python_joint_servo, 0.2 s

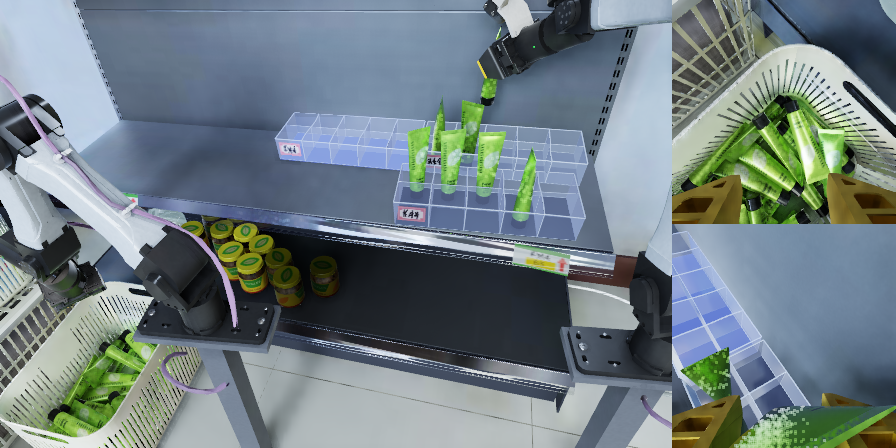R joints 14 101 81 -15 -23 -28, 474 -121 672, 63 57 -53, 74 -65 18, 35. L joints 75 137 54 20 19 29, 157 688 308, 43 33 -84, 66 -75 4, 39. Camera -416 1 1016, 75 17 -64, 16 -98 -8
right.servo_j([0.249, 1.767, 1.413, -0.261, -0.407, -0.483])
right.gripper.move(0.035)
left.servo_j([1.309, 2.397, 0.944, 0.353, 0.335, 0.503])
left.gripper.move(0.039)

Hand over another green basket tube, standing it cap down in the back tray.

right.servo_j([0.233, 1.764, 1.389, -0.313, -0.366, -0.427])
right.gripper.move(0.000)
left.servo_j([1.369, 2.500, 1.010, 0.284, 0.254, 0.434])
left.gripper.move(0.038)
